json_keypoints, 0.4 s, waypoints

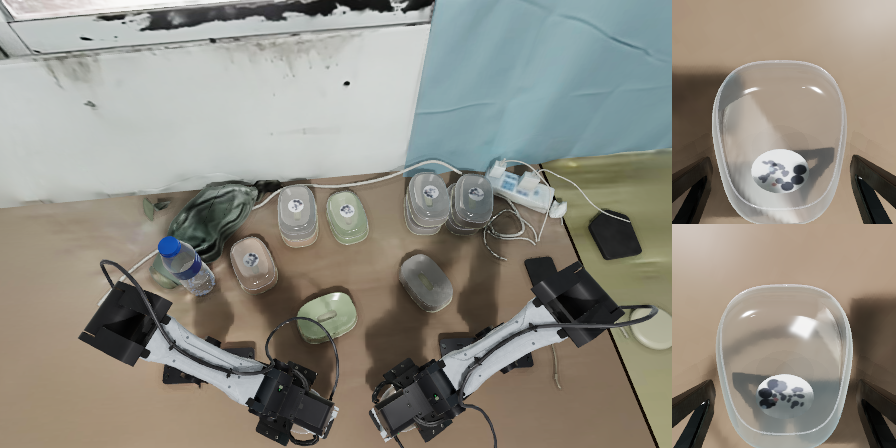R -92 -129 30, -2 4 -100, 87 49 0, 97. L -88 124 30, -2 -5 -100, -90 44 0, 97. Camera -151 24 973, 46 -1 -89, -4 -100 -1
{"right": {"points": [-89.7, -133.7, 150.3, -143.2, -158.2, 30.4, -41.2, -100.4, 30.4]}, "left": {"points": [-84.9, 129.8, 149.7, -140.1, 149.7, 29.8, -35.0, 98.5, 29.9]}}

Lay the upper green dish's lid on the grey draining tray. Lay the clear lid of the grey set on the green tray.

{"right": {"points": [-89.2, -133.4, 136.4, -139.8, -165.5, 16.9, -36.8, -107.6, 16.1]}, "left": {"points": [-84.4, 128.6, 136.8, -137.7, 155.7, 17.1, -31.4, 103.9, 16.4]}}
